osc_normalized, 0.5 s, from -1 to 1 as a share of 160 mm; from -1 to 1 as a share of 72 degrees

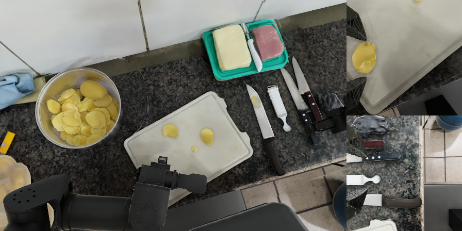R 235 -384 161, 0 0 -100, 0 100 0, 56. L 217 92 16, 0 0 -100, -91 41 0, 65. Camera 205 54 958, 21 -5 -98, -25 -97 0

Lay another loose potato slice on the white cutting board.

[0.000, 0.000, 0.000, 0.000, 0.000, 0.000, -0.18, 0.323, 0.308, 0.461, 0.037, -0.012, 0.058, -0.37]
